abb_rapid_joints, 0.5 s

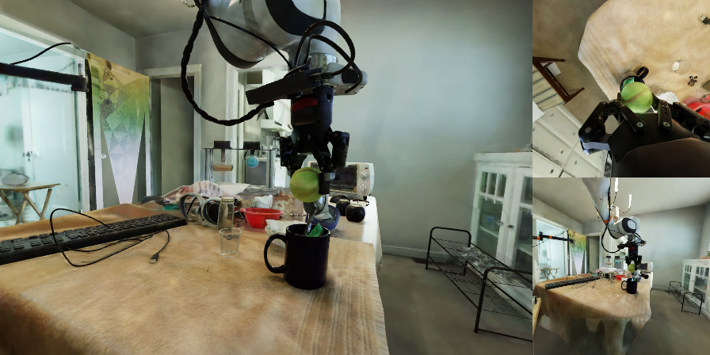R joints -4 14 0 -117 -3 131 1, 590 -46 176, 1 -3 -100, 5 100 -3, 65. Camera 244 -309 233, 67 74 -9, 74 -67 4
MoveAbsJ [-4.2,13.8,0.3,-116.6,-2.9,130.8,0.7], vmax, fine, tool0;
g_MoveTo 64.5;

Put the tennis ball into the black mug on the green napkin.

MoveAbsJ [-4.7,16.2,0.5,-113.6,-1.0,129.4,-1.7], vmax, fine, tool0;
g_MoveTo 25.0;
